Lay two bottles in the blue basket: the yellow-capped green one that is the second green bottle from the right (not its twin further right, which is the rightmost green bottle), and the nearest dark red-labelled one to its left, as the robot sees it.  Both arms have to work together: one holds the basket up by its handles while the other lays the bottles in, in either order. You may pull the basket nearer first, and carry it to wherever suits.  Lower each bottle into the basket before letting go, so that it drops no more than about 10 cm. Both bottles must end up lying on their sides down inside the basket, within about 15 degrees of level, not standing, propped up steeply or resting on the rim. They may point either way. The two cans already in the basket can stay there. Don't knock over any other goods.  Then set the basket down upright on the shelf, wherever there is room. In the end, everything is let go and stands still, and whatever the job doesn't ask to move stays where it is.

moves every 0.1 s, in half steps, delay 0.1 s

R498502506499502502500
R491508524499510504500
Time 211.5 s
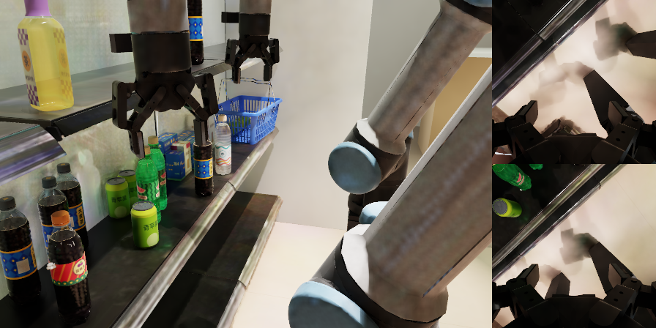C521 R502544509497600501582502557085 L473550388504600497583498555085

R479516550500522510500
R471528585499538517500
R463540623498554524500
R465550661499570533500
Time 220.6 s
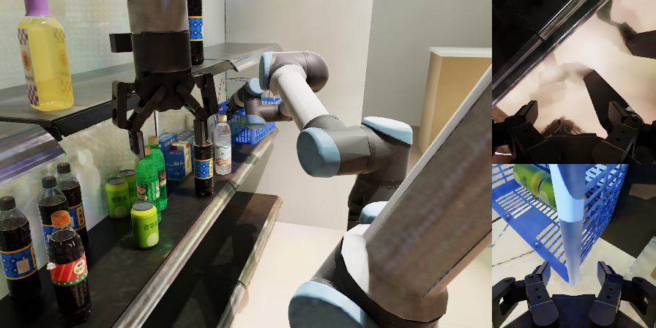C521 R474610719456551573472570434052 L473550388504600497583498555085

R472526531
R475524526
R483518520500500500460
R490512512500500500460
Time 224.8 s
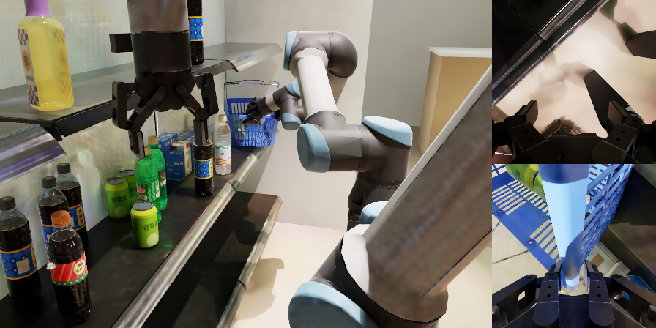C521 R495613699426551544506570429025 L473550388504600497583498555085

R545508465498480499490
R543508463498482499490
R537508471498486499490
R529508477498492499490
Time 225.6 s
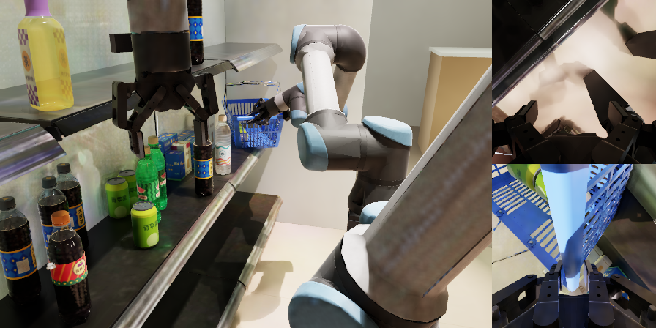C521 R501613694422551537513570430032 L473550388504600497583498555085

R511472493508510496540
R508432494519520493529
R509408508529530490515
R509392520537536489511
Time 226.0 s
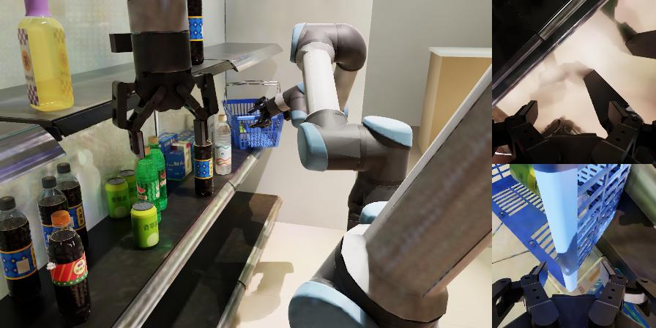C521 R502610693425551542511572432071 L473550388504600497583498555085

R510398545541540488505
R512408564543542489500
R513416578546542489500
R514422587546542489500
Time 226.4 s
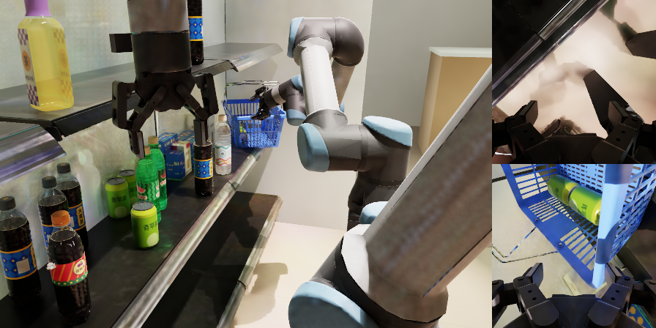C521 R503601698435547560505581442075 L473550388504600497583498555085

R514426592546542489500
R515432595544542487500
R515434595543542489500
R515436595543542489500
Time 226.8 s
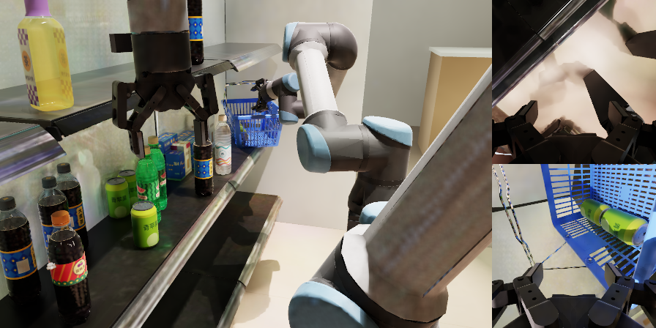C521 R505591711451536580501592460075 L473550388504600497583498555085

R513438594543542489500
R513438594543542489500
R514440592544542487500
R514440592544542487500
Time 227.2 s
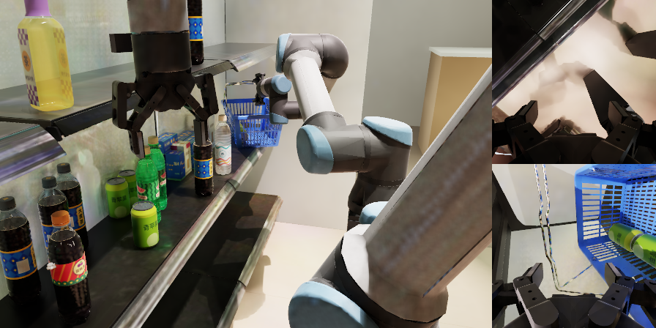C521 R506585721466524591500597475075 L473550388504600497583498555085

R511454569535532490500
R507468545524522494500
R504482524514512496500
R501490511507506498500
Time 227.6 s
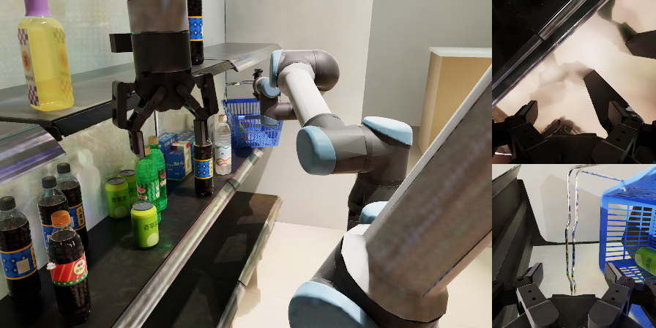C521 R507579730480510598501599490075 L473550388504600497583498555085

R501496506
hold
hold
hold
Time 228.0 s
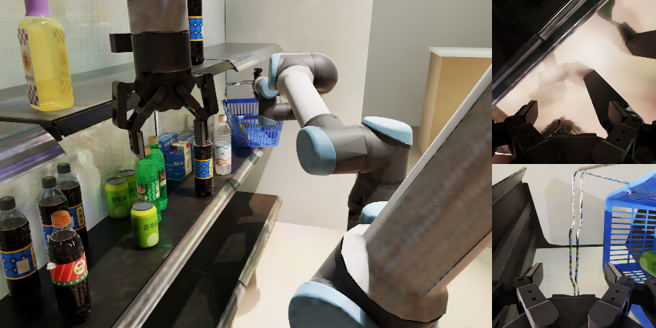C521 R507579731482509598501600491075 L473550388504600497583498555085

hold
R498500512500500497470
R496502523500500497470
R493502533498500499470
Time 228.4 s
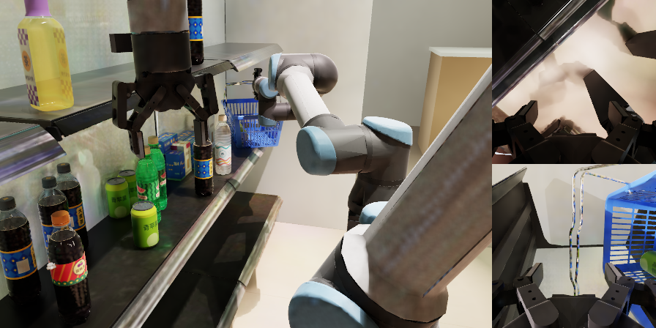C521 R507578732482509598501600491075 L473550388504600497583498555085

R491504542
R491504536500498500482
R491504539
R491504539
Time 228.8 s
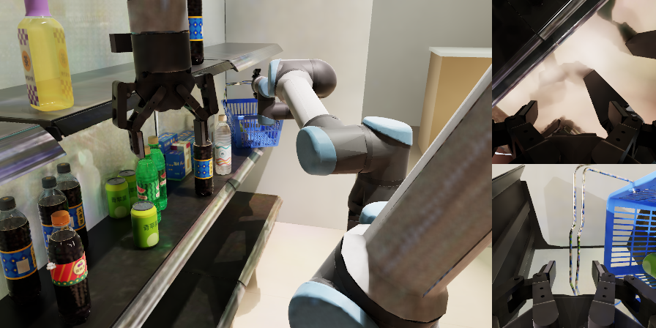C521 R506579736482509598502600491045 L473550388504600497583498555085

R490506541
R492506540
R491506539
R494504529
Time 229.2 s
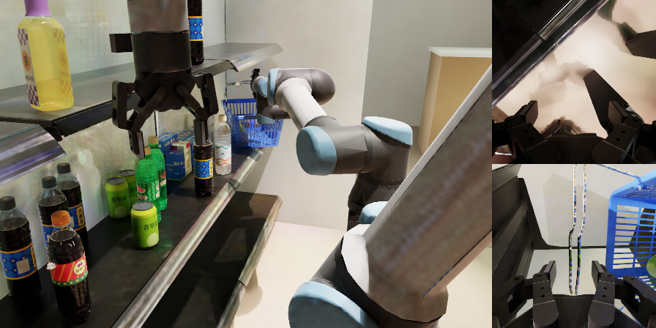C521 R505579741481508598502600492045 L473550388504600497583498555085

R495502519500498500460
R497502510500498500460
R498502506500498500460
hold
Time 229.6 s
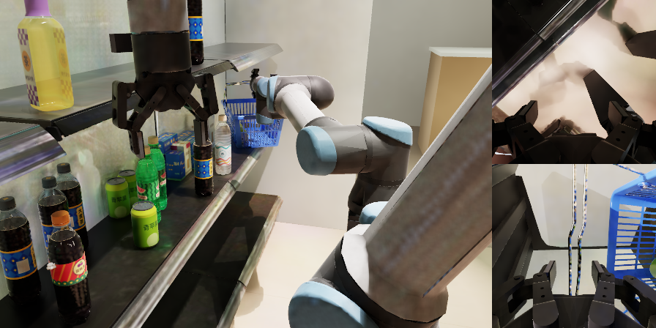C521 R505579743481508598502600492038 L473550388504600497583498555085

R500502503498500499468
R502502501498500499482
R502502501498500499494
R502500501500500500494
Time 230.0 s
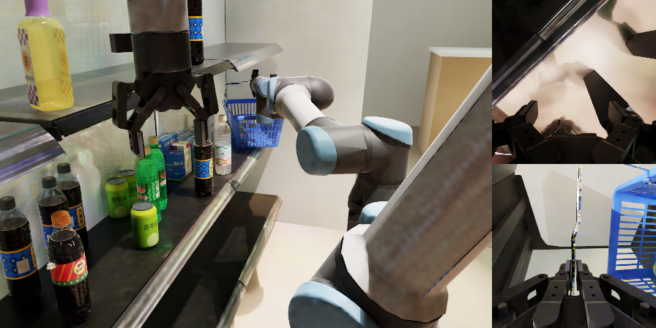C521 R504580743481508598502600492006 L473550388504600497583498555085

R502500501500500500494
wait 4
R502484494
R505466488504500501494
R504448483507500501494
R505430478510500503494
R505432481510500503494
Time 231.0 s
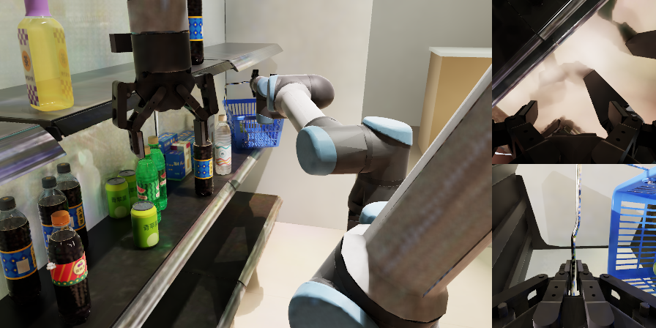C521 R505579743481508598502600492006 L473550388504600497583498555085

R504438485510500503494
R502446491509500502494
R502454494507500501494
R503458497506500502494
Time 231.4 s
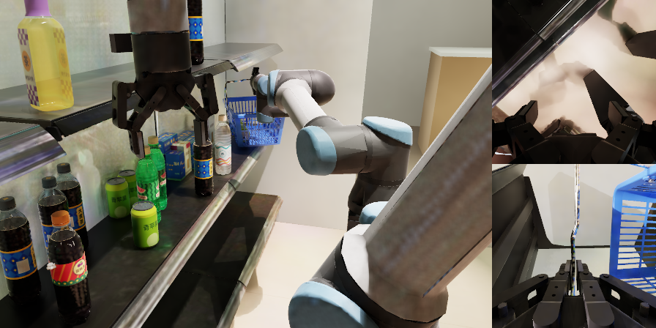C521 R505576741480506598501600494006 L473550388504600497583498555085

R503460497506500502494
R503460497506500502494
R501460498506500502494
R504460498506500502494
R510460498506496502494
R521460497506494502494
R535460495506488502494
R550462492507484504494
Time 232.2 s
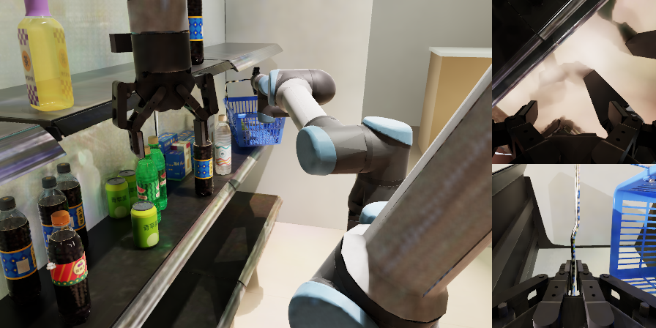C521 R506576741479506598501600494006 L473550388504600497583498555085

R564462488507480504494
R579462480507476504494
R592462470507472504494
R603462458506466505494
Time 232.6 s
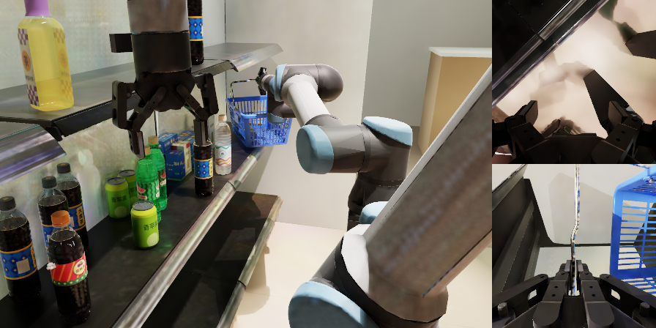C521 R514576740470505595501600495006 L473550388504600497583498555085

R614460441506462505494
R619460422506460505494
R626460402507456504494
R629462379507454504494
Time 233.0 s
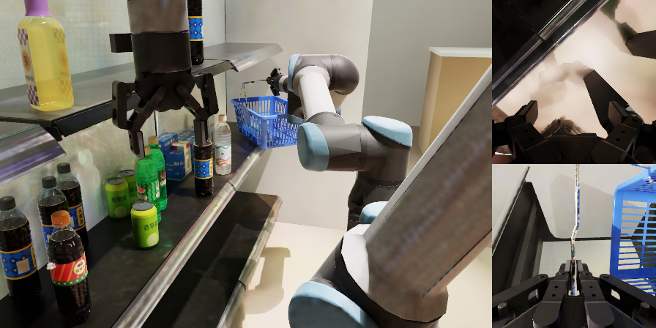C521 R526576734458505590500600495006 L473550388504600497583498555085

R630462356507452504494
R628462333507452504494
R626464311506450502494
R620464290506450502494
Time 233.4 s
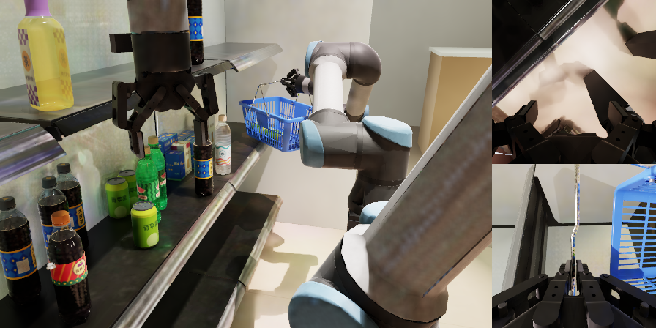C521 R541575719441502581499600496006 L473550388504600497583498555085

R612466271506448502494
R582468316504460501494
R576470305504460501494
R569472292504460498494
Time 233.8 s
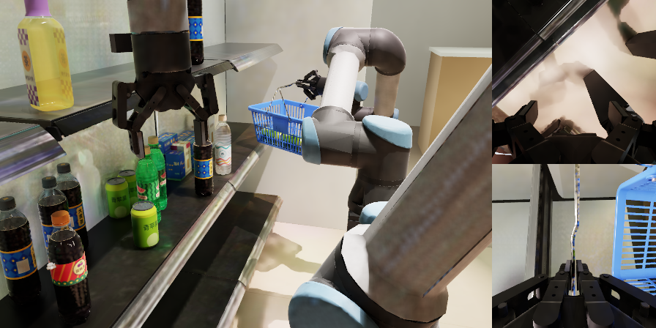C521 R555573695426501567499600498006 L473550388504600497583498555085

R568474268504456498494
R563474246504454498494
R548476298504464498494
R540478292504464498494
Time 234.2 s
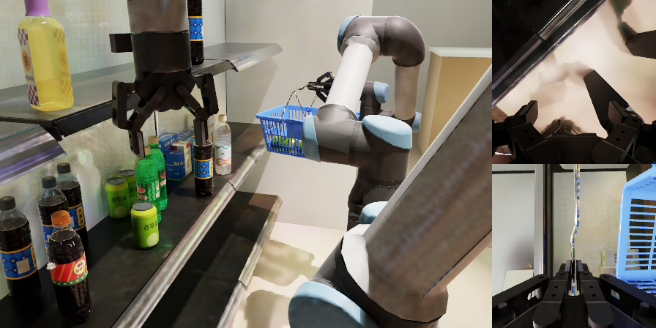C521 R564571665414500551499600498006 L473550388504600497583498555085

R534478289503466497494
R530480276501464498494
R524480268500462497494
R518482271500462497494
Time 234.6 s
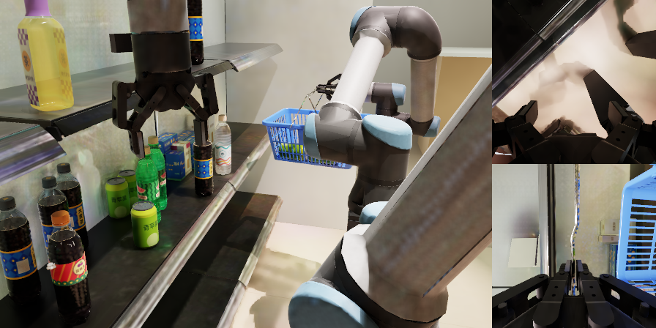C521 R568570640408500538500600499006 L473550388504600497583498555085

R511482283500464497494
R507484301500468497494
R502484325500472497494
R500486352498478499494
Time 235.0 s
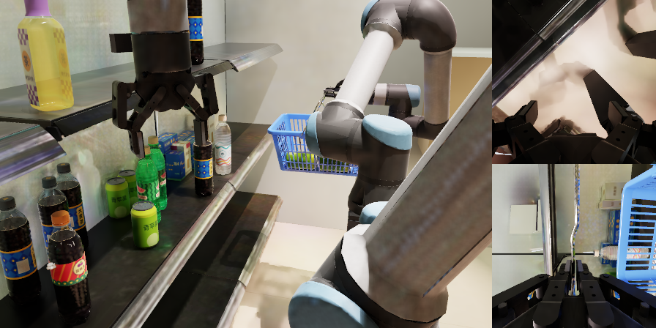C521 R570569615403501524501600500006 L473550388504600497583498555085

R499488382498482499494
R498488415498488499494
R496490445498492499494
R498492467
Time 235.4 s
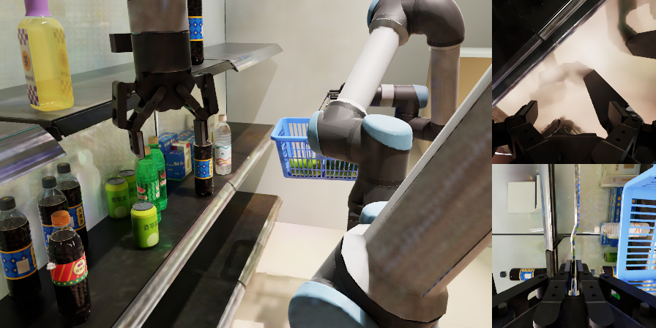C521 R570568603402501518501600500006 L473550388504600497583498555085

R497492482
R498494490
R498494493
R498494496
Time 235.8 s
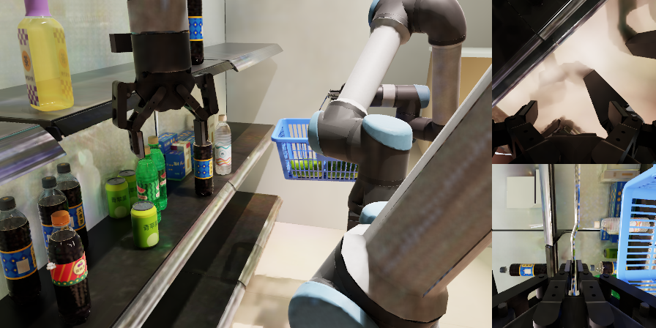C521 R570568600401502517502600500006 L473550388504600497583498555085

R498494496
R498494496
R500494497
R485506487500492500494
R445544460500472500494
R393600413501442498494
R344664353501408496494
R366646368501418496494
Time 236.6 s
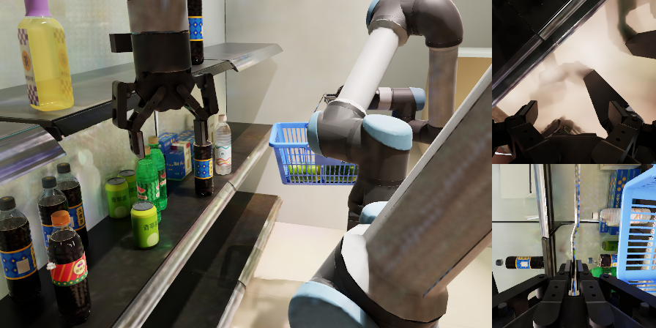C521 R564572596400502506502600500006 L473550388504600497583498555085

R351688316502396494494
R393644357501422496494
R388682309502402494494
R422640350501426496494
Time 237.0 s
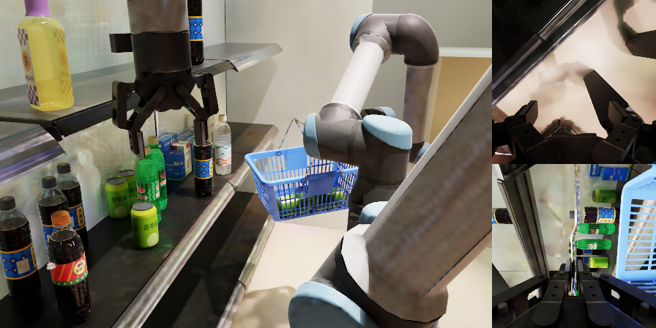C521 R547592577405504469504600503006 L473550388504600497583498555085

R424672307501408496494
R448632350501430496494
R456654321501418496494
R472652318501418496494
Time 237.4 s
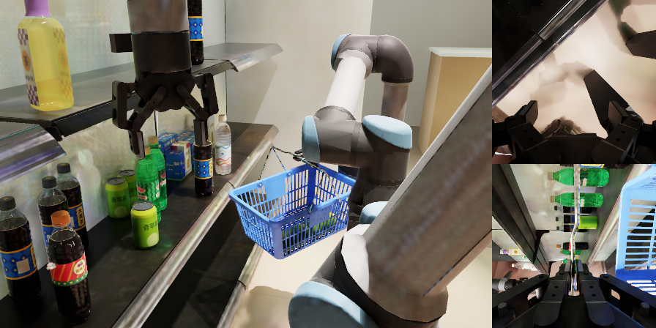C521 R537613555424507436504600506006 L473550388504600497583498555085

R482634337501426496494
R490598380501446496494
R497560425500466497494
R499532460498482499494
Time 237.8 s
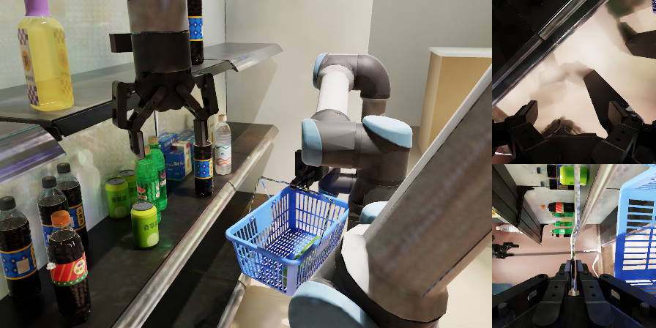C521 R535628537445509417504600508006 L473550388504600497583498555085

R499514479498492499494
R500506490
R499502494
hold
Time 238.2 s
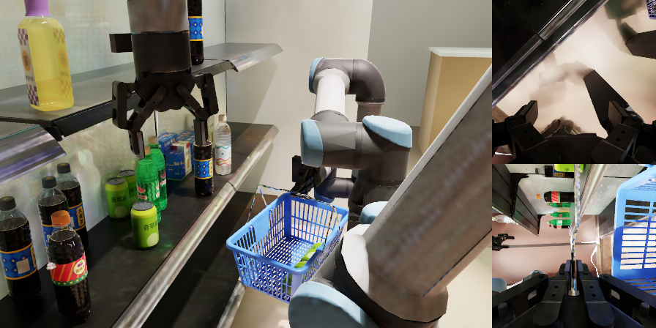C521 R535630535448509415504600508006 L473550388504600497583498555085

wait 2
R489500491
R463508469498494499494
R426518439498488499494
R387532396500482497494
R357542350501476498494
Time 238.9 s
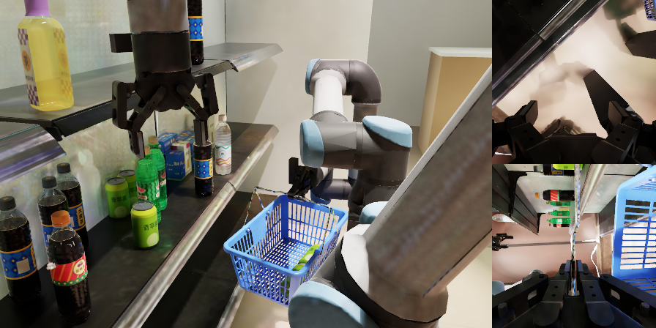C521 R531631532450509414505600508006 L473550388504600497583498555085

R343548304501472498494
R378538334501478498494
R388538309500476500494
R405538289500476500494
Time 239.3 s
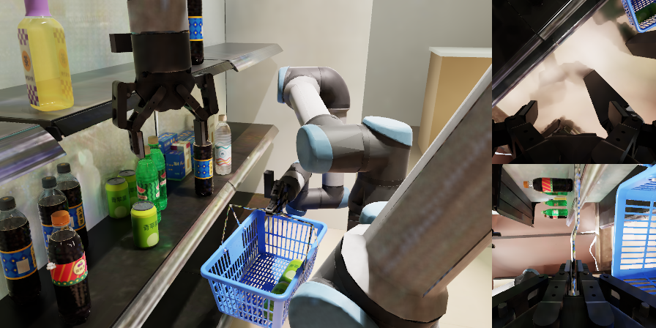C521 R512637510460510409505599509006 L473550388504600497583498555085

R419536269500474500494
R435534265500474500494
R459528287500476500494
R477520333500482500494
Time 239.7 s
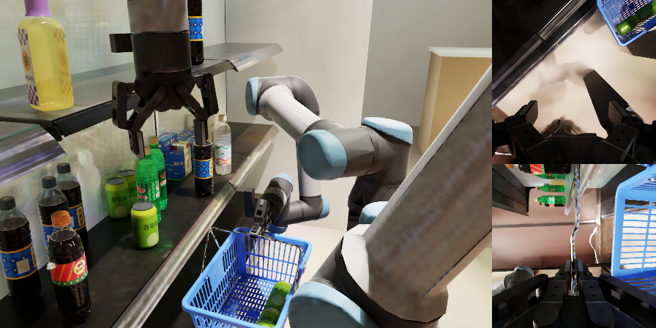C521 R503641487469511406504599510006 L473550388504600497583498555085

R490512387500488500494
R495506434500492500494
R498502465
R498500483
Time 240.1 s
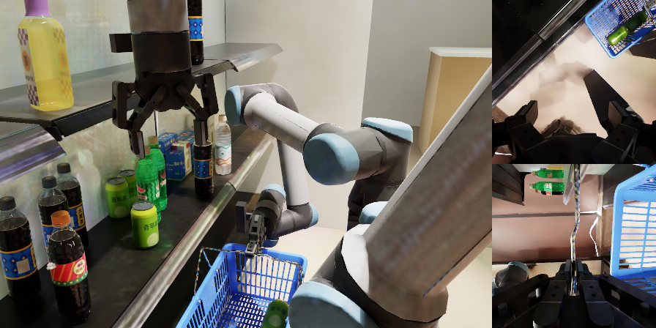C521 R501643471475511404503599510006 L473550388504600497583498555085

R499498492
R501498496
hold
hold
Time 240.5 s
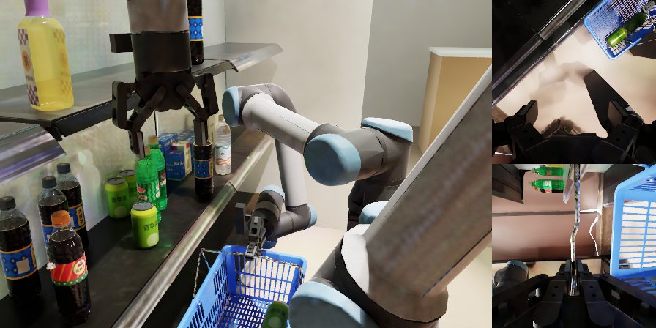C521 R501643470476511404503599510006 L473550388504600497583499555085

hold
L492510504505498507500
L486520507513494513500
L480528509519492518500
L480528509519492518500
L477532509521490522500
L475534511522490524500
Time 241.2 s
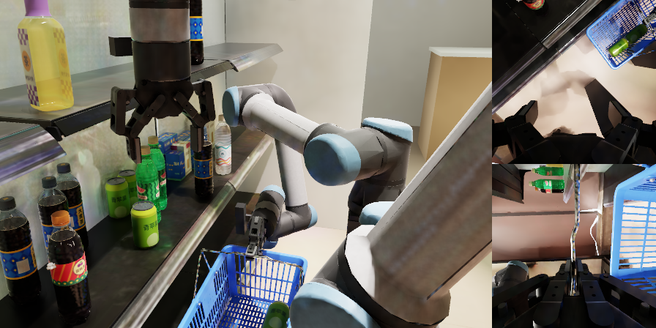C521 R501643469476511404503599510006 L471553389496600504582500558085

L473536511524488525500
L477532509521490522500
L477532509522490524500
L477534509522490524500
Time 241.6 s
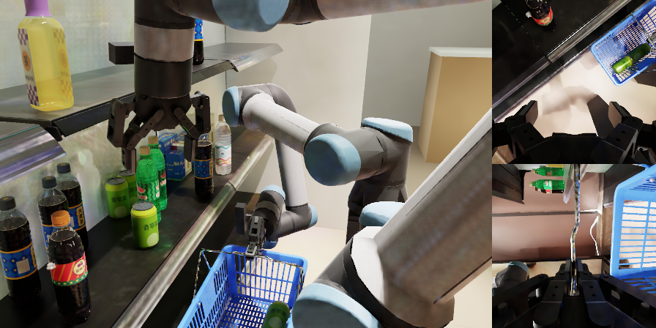C521 R501643469476511404503599510006 L468557391487598512579503561085

L474536510524488525500
L477532509522490521500
L477532509522490521500
L477532509522490521500
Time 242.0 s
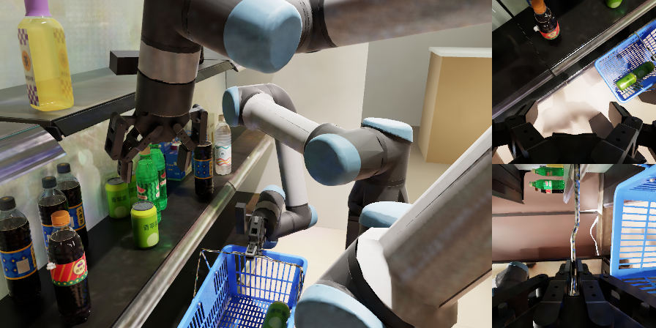C521 R501643469476511404503599510006 L464561392476595521576505565085

L474536510522490521500
L473536511521490522500
L473538511519490521500
L473540511519490518500
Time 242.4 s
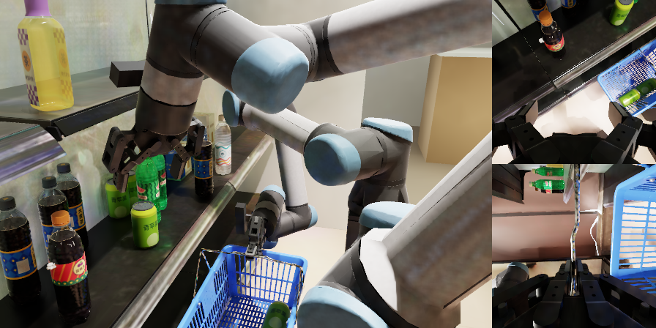C521 R501643469476511404503599510006 L461564394468591527573505568085

L471540510517492517500
L471542510516492516500
L471542510516492516500
L475538508514492514500
